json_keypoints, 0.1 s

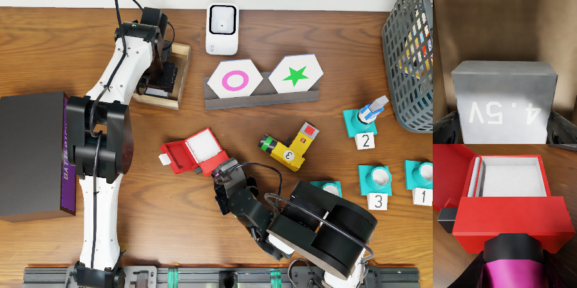R 253 6 14, 75 45 -49, 52 -86 1, 37. L 484 176 45, 10 1 -100, -17 -98 -3, 62. Camera 26 34 900, 33 -2 -94, 0 -100 2
{"right": {"points": [163.5, -47.8, 71.9, 238.7, 30.4, 13.3, 268.2, -18.3, 13.9]}, "left": {"points": [472.5, 174.4, 164.2, 477.2, 135.5, 43.6, 491.3, 216.4, 46.0]}}

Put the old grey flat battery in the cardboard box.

{"right": {"points": [164.1, -47.2, 72.2, 249.4, 15.9, 15.2, 259.8, -1.2, 15.3]}, "left": {"points": [471.2, 173.5, 160.5, 480.7, 155.4, 40.4, 487.8, 196.3, 42.0]}}
